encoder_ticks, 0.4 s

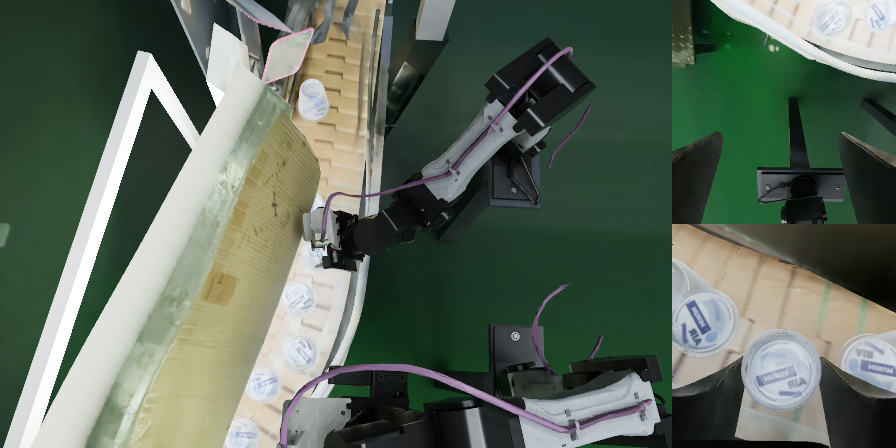R joints 41 100 44 22 26 17, 364 7 48, 85 16 -50, 18 -98 0, 53. L joints 12 86 111 -87 6 10, 281 275 306, 49 0 -87, 1 -100 0, 87. Camera 320 206 1098, 1 -23 -97, -100 -5 0
2519,3188,2554,2296,2349,2238,53,2185,3032,3316,1063,2112,2166,87

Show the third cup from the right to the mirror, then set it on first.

2539,3109,2548,2234,2374,2217,30,2185,3032,3316,1063,2112,2166,87
